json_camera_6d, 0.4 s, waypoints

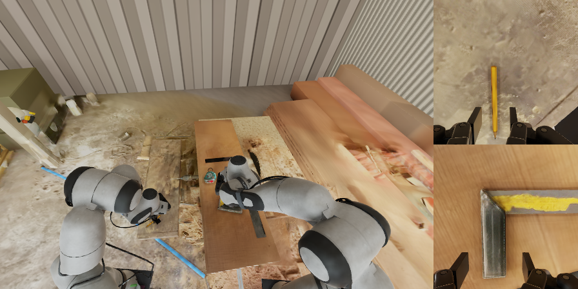R 88 318 1016, -2 72 70, 17 -68 71, 61. L -406 478 1150, -20 67 72, 69 62 -38, 34. Camera 1112, 2 -68 -74
{"right": {"position": [0.088, 0.318, 1.016], "rotation": [-0.985, -0.132, 0.114, 0.173, -0.685, 0.708], "gripper": 0.061}, "left": {"position": [-0.406, 0.478, 1.150], "rotation": [0.696, -0.420, 0.583, 0.690, 0.616, -0.379], "gripper": 0.034}}

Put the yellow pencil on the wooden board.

{"right": {"position": [0.244, 0.268, 0.993], "rotation": [-0.986, -0.140, 0.095, 0.166, -0.682, 0.712], "gripper": 0.061}, "left": {"position": [-0.415, 0.495, 1.170], "rotation": [0.695, -0.420, 0.583, 0.690, 0.617, -0.378], "gripper": 0.034}}
